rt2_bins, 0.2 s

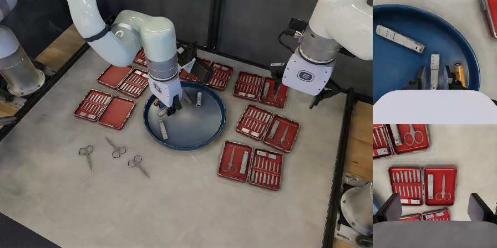R 177 -286 128, 1 0 -100, -9 -100 0, 89. L 82 51 25, 1 0 -100, 42 91 0, 30. Camera -358 -215 703, 50 23 -83, 40 -91 -1

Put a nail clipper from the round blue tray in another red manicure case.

0 128 128 128 128 128 128 0 128 128 127 128 128 128 169
